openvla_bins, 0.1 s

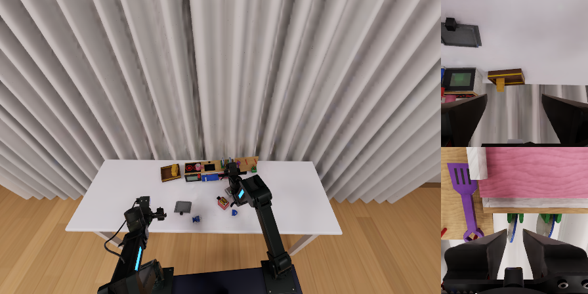R 61 110 1113, -12 -70 70, -99 10 -7, 19. L -338 310 889, -6 -13 99, -100 6 -5, 67. Camera 1016, 0 -68 -73

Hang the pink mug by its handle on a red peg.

129 132 124 128 128 128 62 128 128 128 128 128 128 208
